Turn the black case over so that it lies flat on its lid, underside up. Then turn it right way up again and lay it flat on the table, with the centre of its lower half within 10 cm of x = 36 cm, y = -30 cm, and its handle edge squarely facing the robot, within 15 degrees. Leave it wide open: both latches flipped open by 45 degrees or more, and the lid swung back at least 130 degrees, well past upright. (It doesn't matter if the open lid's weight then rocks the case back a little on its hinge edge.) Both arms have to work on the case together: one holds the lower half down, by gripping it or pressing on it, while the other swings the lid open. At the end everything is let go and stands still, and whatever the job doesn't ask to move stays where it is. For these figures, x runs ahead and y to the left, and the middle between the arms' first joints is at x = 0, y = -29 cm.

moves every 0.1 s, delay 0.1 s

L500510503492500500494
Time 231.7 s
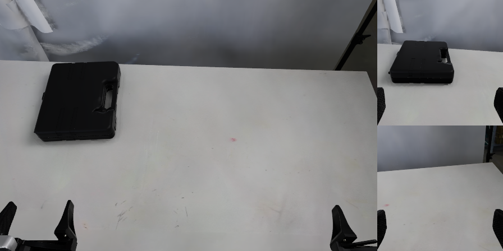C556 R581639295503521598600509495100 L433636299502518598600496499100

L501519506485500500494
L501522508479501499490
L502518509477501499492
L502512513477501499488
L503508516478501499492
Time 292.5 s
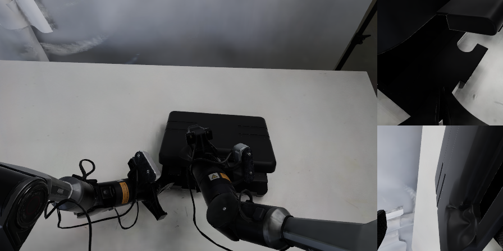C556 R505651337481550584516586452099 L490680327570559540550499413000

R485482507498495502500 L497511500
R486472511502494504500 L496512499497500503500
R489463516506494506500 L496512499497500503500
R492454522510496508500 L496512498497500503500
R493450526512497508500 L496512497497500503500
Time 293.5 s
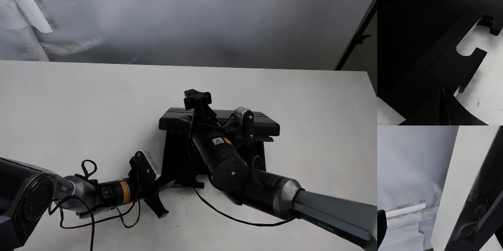C556 R503633351473538588515592465099 L491680328572556541550500413000

R495471537506497506500 L495512496497500504500
R494475537506497505500 L495512496497500504500
R494481539505496505500 L495512496496500504500
R493486540505495504500 L495512496496500504500
R493490540504495504500 L495512496497500504500
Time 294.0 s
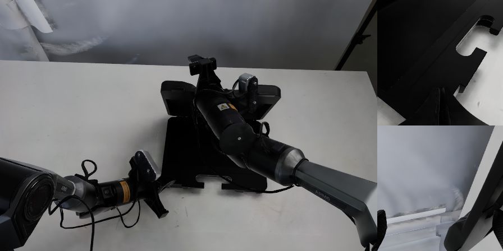C556 R504624367470528591512596474099 L491680329572556541550500413000

R493496540503495504500 L495512496497500504500
R493501541503495504500 L495512496497500504500
R493504536502495504500 L495512496497500504500
R493509536501496504500 L495512496497500504500
R493513537500497504500 L495512496497500504500
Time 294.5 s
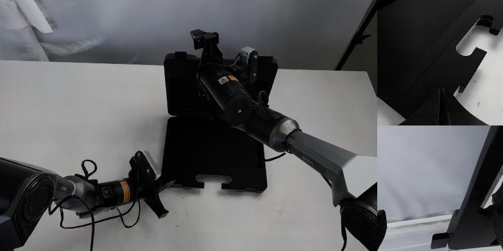C556 R505622385465521592510598482099 L491680329572556541550500413000

R493513530500498504500 L495512496496500504500
R493518530500498503500 L495512496496500504500
R493521530500498503500 L495512496497500504500
R494519525499498503500 L495512496497500504500
R494520521498498503500 L495512496497500504500
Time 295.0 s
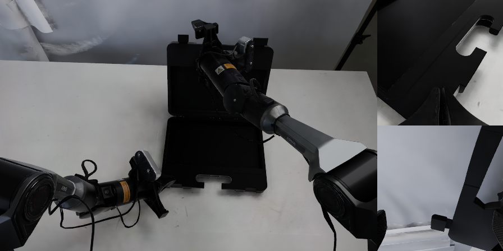C556 R506626399464516592508599486099 L491680329572556541550500413000

R494520518498498503500 L495512496497500504500
R494518516498499503500 L495512496497500504500
R494518513498499502500 L495512496496500504500
R493517510497499502500 L495512496496500503500
R493516508497498502500 L495512496497500504500
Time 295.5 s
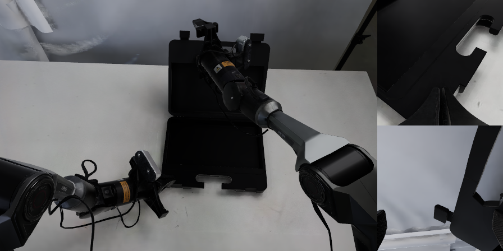C556 R507631406464514592507599488099 L491680329572556541550500413000

R493515507497498502500 L496512496497500504500
R494513504497499502500 L496512495497501504500
R494513503497499502500 L495512496497500504500
R494513503497499502500 L495512496496500503500
R494514505496499502500 L495512496496500503500
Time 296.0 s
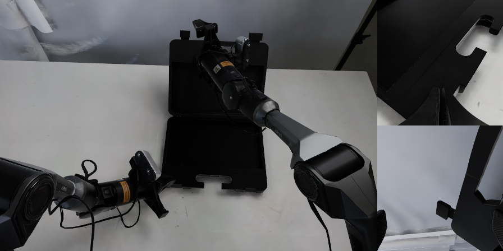C556 R507634409464513592507599489099 L491680329572556541550500413000

R494514504496499502500 L496512495497500504500
R494512501496499502500 L496512496497500504500
R494510499496499502500 L496512495497501504500
R494509499496499502500 L495512496497500503500
R494509499497499502500 L495512496496500504500
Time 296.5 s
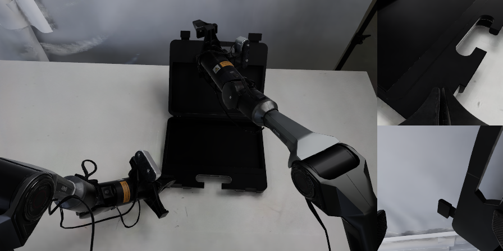C556 R507635411464513592507599489099 L491680329572556541550500413000

R494509499497499502500 L495512496496500504500
R494508498497499502500 L496512495497500504500
R495507498 L495512496497500504500
R497503499 L495512496497500504500
R498498499 L495512496496500504500
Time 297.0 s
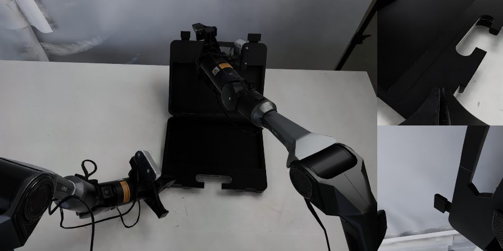C556 R506638411463516592506599485099 L491680329572556541550500413000

R498496499 L495512496496500504500
R499496500 L495512496497500504500
R499496500 L495512496497500504500
R500497500 L495512496497500504500
R500497500 L495512496497500504500
R500498500 L495512496496500504500
R500498500 L495512496496500504500
R500498500 L495512496497500504500
R500498500 L495512496497500504500
R500498500 L495512496497500504500
L495512496496500504500
L495512496496500504500
L495512496497500504500
L495512496497500504500
L496512495497500504500
L495512496496500504500
R507493488 L493505496496500504500
R513487475 L491499496497500504500
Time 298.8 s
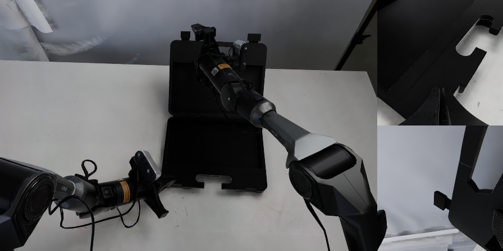C556 R506638410463516592506599485099 L491680329572556541550500413000

R517483465 L491493496497500504500
R524482466 L484488497498501503500
R530485470 L478483499
R533489473 L477478501501503500500
R540493477 L473475503502504498500
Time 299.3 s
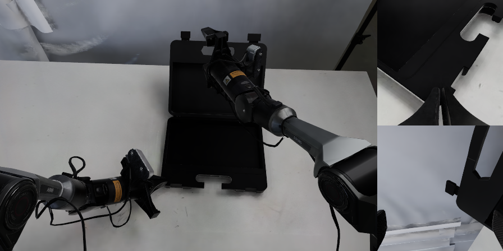C556 R513631397462515591506599486099 L484679327568563538551498414000

R543494479 L469474504502505498500
R541495481 L468474505503505497500
R531496486 L479476505504505497500
R526497488 L492480504504504497500
R522499488 L501484503504503497500
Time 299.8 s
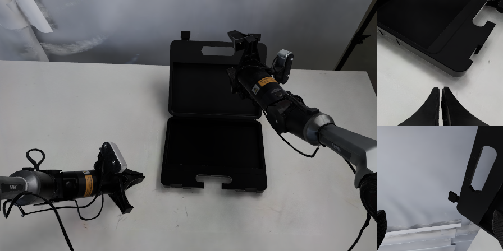C556 R527627390463514592505599487099 L471675328569563536548497413000

R522500489 L504485504504503497500
R520500491 L504486504504503497500
R517501492 L504486504504502497500
R514501493 L504486504504502497500
R512502493 L503489504503501498500
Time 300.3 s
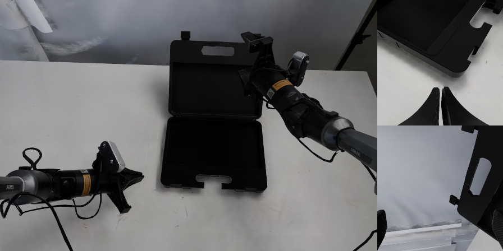C556 R534626387463514592505599487099 L472673328570562535547497412000

R512502494 L502493503
R512502494 L500497501
R512502494
R509503496
R506504497
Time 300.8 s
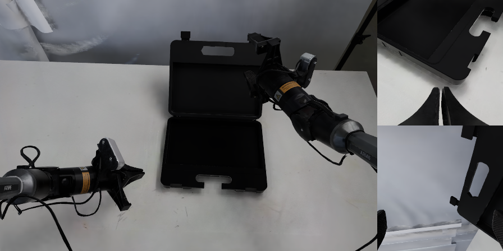C556 R537625385463514592505599487099 L472671329571560536546498411000

R505504498
R504504498
R504504498
R505504498
R504503498
R502502499
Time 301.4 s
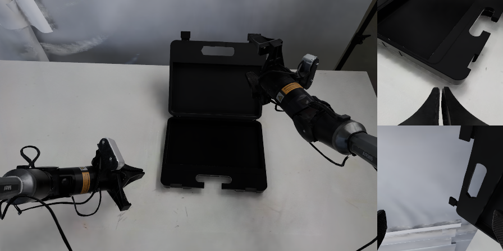C556 R538625384463514592505599487099 L472671329571560536546499411000

hold
hold
hold
hold
hold
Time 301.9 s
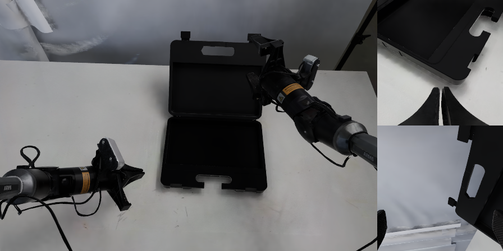C556 R538626384463514592505599486099 L472671329571560536546499411000

hold
hold
hold
hold
hold
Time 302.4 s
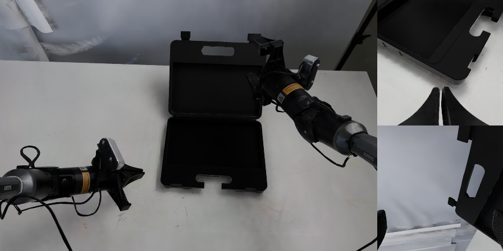C556 R538626384463515592505599486099 L472671329571560536546499411000

hold
hold
hold
hold
hold
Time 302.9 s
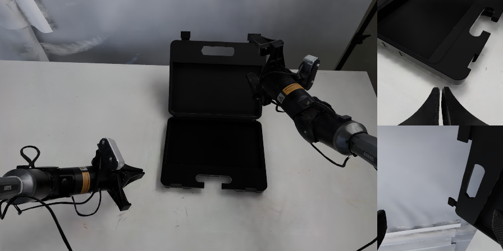C556 R538626384463515592505599486099 L472671329571560536546499411000

done
